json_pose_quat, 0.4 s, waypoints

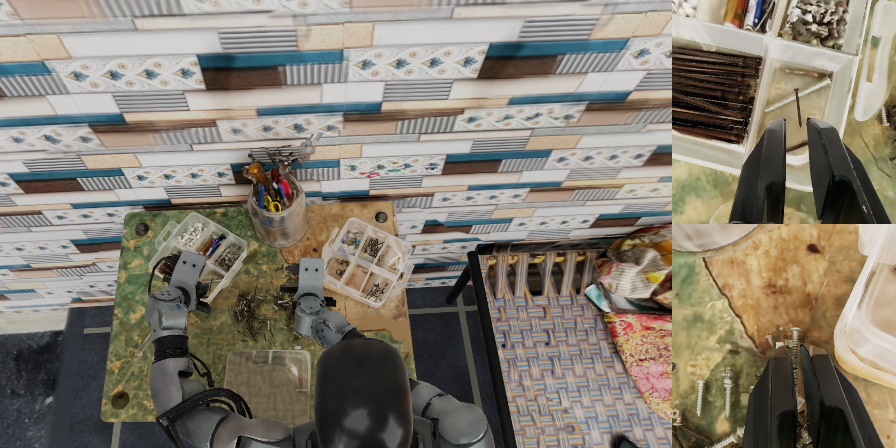R 364 91 18, 72 5 -69, -6 -99 -14, 5. L 349 313 42, 54 -22 -81, -37 -93 1, 12. Camera -38 52 1095, 45 -2 -89, -3 -100 1
{"right": {"position": [0.364, 0.091, 0.018], "rotation": [0.052, -0.919, 0.053, -0.387], "gripper": 0.005}, "left": {"position": [0.349, 0.313, 0.042], "rotation": [0.060, 0.936, -0.177, 0.299], "gripper": 0.012}}

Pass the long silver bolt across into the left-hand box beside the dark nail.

{"right": {"position": [0.363, 0.091, 0.060], "rotation": [0.057, -0.917, 0.052, -0.391], "gripper": 0.000}, "left": {"position": [0.346, 0.303, 0.092], "rotation": [0.096, 0.932, -0.168, 0.306]}}
